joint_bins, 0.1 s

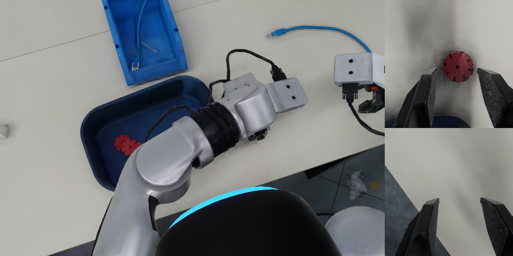R joints -74 -103 90 2 33 19 61, 213 -339 70, 3 9 -100, 89 -45 -1, 42. L joints -98 -15 -77 47 -49 65 -35, 237 -150 33, 0 -25 -97, -100 -2 1, 41. Camera 75 26 693, 28 -10 -96, -32 -95 0

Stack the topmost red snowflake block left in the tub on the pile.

127 128 127 125 128 131 128 138 122 137 132 115 123 137 127 122
